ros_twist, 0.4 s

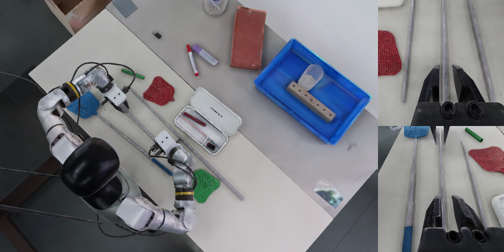R 226 6 35, 6 80 -59, 100 -8 -1, 16. L 229 175 37, -5 -66 -75, -100 7 1, 17. Camera 65 -269 1431, 19 16 -97, 65 -76 1

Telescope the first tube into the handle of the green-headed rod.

right_twist: {linear: {x: 0.003, y: 0.027, z: -0.003}, angular: {x: 0.11, y: 0.00, z: 0.00}}
right_gripper: {position: 0.015}
left_twist: {linear: {x: 0.003, y: 0.042, z: 0.000}, angular: {x: 0.05, y: -0.01, z: -0.01}}
left_gripper: {position: 0.019}
